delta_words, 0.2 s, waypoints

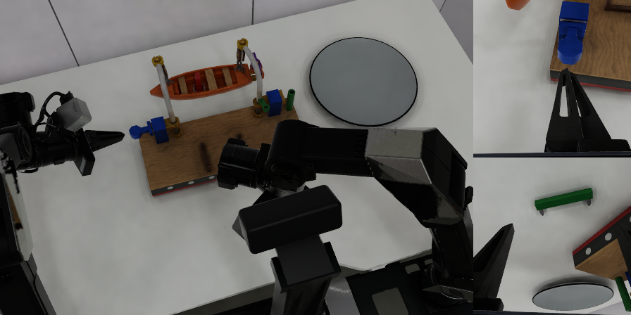R 77 824 337, 4 98 17, -75 -8 65, 89. L -219 822 456, 81 42 41, 45 0 -90, 0. Camera 902, 0 89 45, 100 0 0

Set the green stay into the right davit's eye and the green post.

R left 7 down 5 near 10 ccw 4 tipright 2 open 1 L tipaway 0
